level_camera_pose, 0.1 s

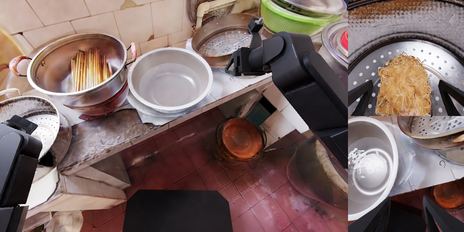R 195 353 378, -30 82 48, 95 21 22, 49. L -534 485 184, -64 74 22, 32 -1 95, 99. Base. Camera 520, 0 86 50, 100 0 0
R549588344470582548595521522049 L366621296436574522532499595099 B500500500

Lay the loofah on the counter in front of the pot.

R549588344470582548595521522050 L366625296437574521531500595095
